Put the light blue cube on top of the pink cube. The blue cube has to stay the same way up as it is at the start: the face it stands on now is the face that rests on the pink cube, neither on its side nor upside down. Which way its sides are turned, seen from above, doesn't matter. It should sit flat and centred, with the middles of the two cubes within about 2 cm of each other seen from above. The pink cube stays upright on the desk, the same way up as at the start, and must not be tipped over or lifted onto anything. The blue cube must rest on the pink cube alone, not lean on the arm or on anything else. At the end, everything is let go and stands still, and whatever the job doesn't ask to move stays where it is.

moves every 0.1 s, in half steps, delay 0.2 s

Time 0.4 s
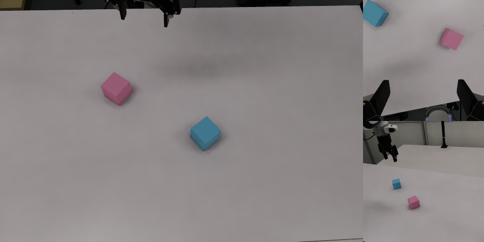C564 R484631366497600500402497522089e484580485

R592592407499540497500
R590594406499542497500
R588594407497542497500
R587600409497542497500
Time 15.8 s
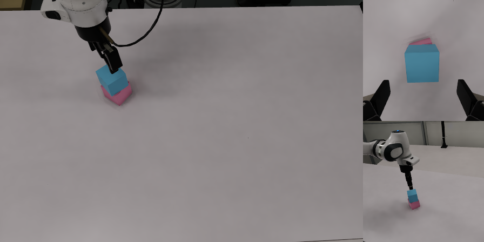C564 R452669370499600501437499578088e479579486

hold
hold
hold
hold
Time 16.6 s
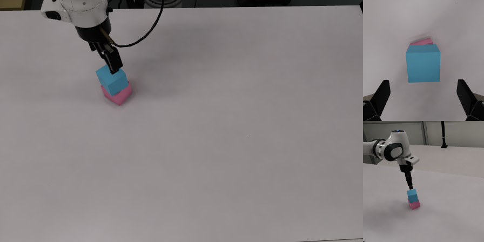C564 R453669370499600501437499578088e479579485

hold
hold
hold
hold
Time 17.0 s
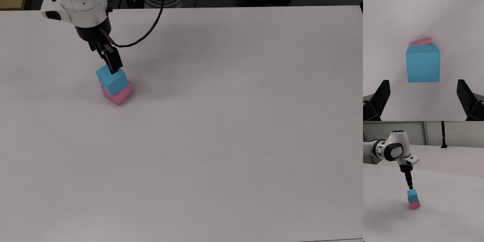C564 R453669370499600501438498578088e479579485

done
